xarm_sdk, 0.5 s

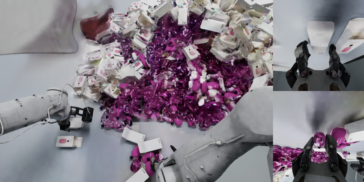R 219 -89 18, 20 3 -98, -22 97 -1, 37. L 398 351 24, -3 16 -99, -100 0 3, 66. Camera 196 16 805, 43 0 -90, 0 -100 0
right.set_servo_cartesian([219.0, -88.8, 18.3, -179.2, 11.9, -167.0])
right.set_gripper_position(261)
left.set_servo_cartesian([397.7, 351.2, 24.1, 178.3, 9.2, -90.1])
left.set_gripper_position(467)

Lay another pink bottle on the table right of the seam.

right.set_servo_cartesian([209.0, -113.0, 63.6, -179.5, 9.3, -185.3])
right.set_gripper_position(212)
left.set_servo_cartesian([391.6, 304.8, 90.4, 178.4, 9.3, -88.4])
left.set_gripper_position(475)
